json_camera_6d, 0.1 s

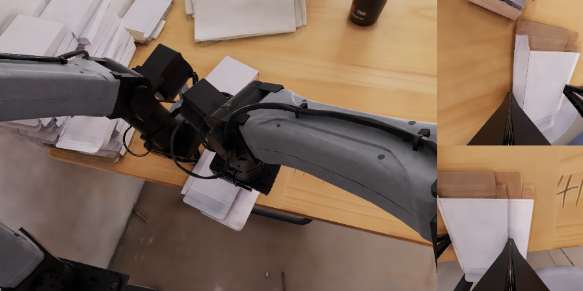R 52 58 569, 11 35 93, 90 38 -24, 0. L -47 23 611, 42 45 79, 82 18 -54, 0. Camera 558, -10 -46 -88
{"right": {"position": [0.052, 0.058, 0.569], "rotation": [0.433, -0.860, 0.270, 0.895, 0.375, -0.241], "gripper": 0.000}, "left": {"position": [-0.047, 0.023, 0.611], "rotation": [0.382, -0.876, 0.295, 0.823, 0.178, -0.539], "gripper": 0.000}}

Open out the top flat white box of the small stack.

{"right": {"position": [0.038, 0.051, 0.566], "rotation": [0.436, -0.858, 0.272, 0.897, 0.393, -0.199], "gripper": 0.000}, "left": {"position": [-0.043, 0.027, 0.608], "rotation": [0.382, -0.871, 0.309, 0.812, 0.156, -0.562], "gripper": 0.000}}
